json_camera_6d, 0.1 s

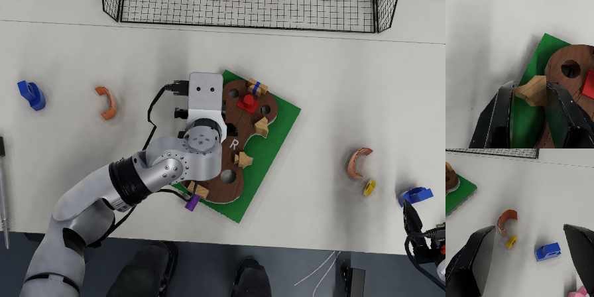R 287 76 653, -11 -72 68, 99 -13 3, 59. L -22 -78 798, 4 -52 85, 100 5 -2, 23. Camera 823, 0 -23 -97
{"right": {"position": [0.287, 0.076, 0.653], "rotation": [-0.067, -0.681, -0.729, 0.991, -0.129, 0.029], "gripper": 0.059}, "left": {"position": [-0.022, -0.078, 0.798], "rotation": [0.037, -0.852, -0.522, 0.998, 0.053, -0.016], "gripper": 0.023}}

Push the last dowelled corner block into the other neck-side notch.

{"right": {"position": [0.288, 0.076, 0.653], "rotation": [-0.068, -0.682, -0.728, 0.991, -0.128, 0.028], "gripper": 0.060}, "left": {"position": [-0.019, -0.077, 0.798], "rotation": [0.041, -0.853, -0.521, 0.998, 0.058, -0.017], "gripper": 0.011}}
